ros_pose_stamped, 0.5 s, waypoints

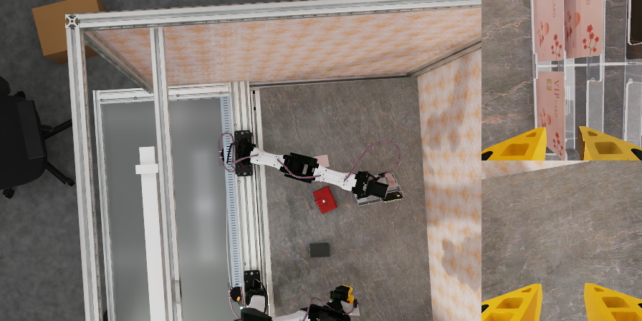R 388 -292 162, 76 27 -59, 15 -96 -24, 31. L 499 136 87, 36 -8 -93, 14 -98 14, 23. Camera -54 286 2000, 2 -1 -100, 100 -7 2
right_pose: {position: {x: 0.3880, y: -0.2924, z: 0.1615}, orientation: {x: -0.891, y: -0.013, z: -0.431, w: 0.144}}
right_gripper: {position: 0.0311}
left_pose: {position: {x: 0.4993, y: 0.1363, z: 0.0870}, orientation: {x: 0.979, y: 0.080, z: 0.178, w: 0.057}}
left_gripper: {position: 0.0226}

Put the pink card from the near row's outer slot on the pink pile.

right_pose: {position: {x: 0.3880, y: -0.2923, z: 0.1615}, orientation: {x: -0.891, y: -0.013, z: -0.430, w: 0.144}}
right_gripper: {position: 0.0318}
left_pose: {position: {x: 0.5010, y: 0.1374, z: 0.0543}, orientation: {x: 0.981, y: 0.073, z: 0.177, w: 0.044}}
left_gripper: {position: 0.0230}
